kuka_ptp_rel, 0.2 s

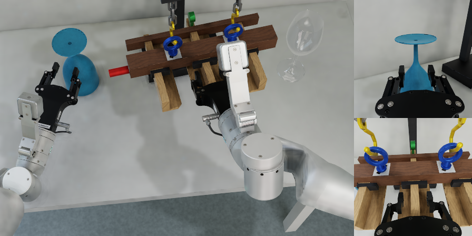R joints 77 35 -81 -109 103 16 -66, 576 -36 247, 89 18 -42, 19 -98 0, 39. L joints -61 41 101 -54 -87 -46 -3, 684 267 117, 94 -31 15, -32 -95 0, 39. Camera 93 53 1040, 45 -2 -89, -5 -100 0

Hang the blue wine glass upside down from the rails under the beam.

R: PTP_REL {A1 -0.56, A2 2.23, A3 -0.06, A4 -5.35, A5 -1.35, A6 -1.84, A7 -2.75}
R: GRIP(39.9)
L: PTP_REL {A1 -0.46, A2 -4.48, A3 -1.33, A4 6.66, A5 -2.11, A6 1.91, A7 -3.28}
L: GRIP(39.7)
